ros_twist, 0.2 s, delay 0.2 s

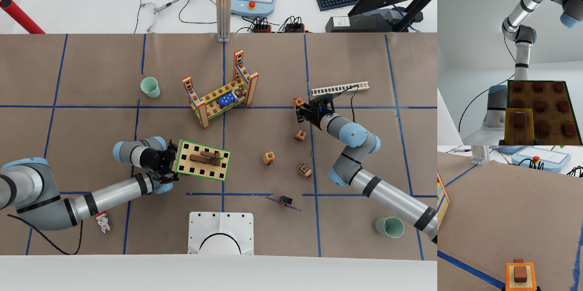R 571 -344 67, 64 30 -71, 43 -90 0, 31. L 262 102 324, -26 -86 43, 96 -21 16, 32. Camera 143 -10 1103, 24 2 -97, 1 -100 -2

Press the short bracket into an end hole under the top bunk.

right_twist: {linear: {x: -0.001, y: -0.001, z: 0.000}, angular: {x: 0.00, y: 0.00, z: -0.02}}
right_gripper: {position: 0.000}
left_twist: {linear: {x: -0.002, y: 0.000, z: 0.000}, angular: {x: 0.00, y: 0.00, z: 0.00}}
left_gripper: {position: 0.000}
